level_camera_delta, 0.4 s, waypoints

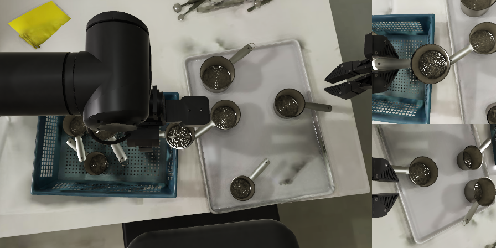R 311 764 240, -45 89 3, 16 4 99, 19. L -113 721 119, -12 99 3, 2 3 -100, 18. Camera 862, -4 98 19, 100 4 0

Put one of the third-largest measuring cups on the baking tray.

R500500500500500500501 L608544465497477492482
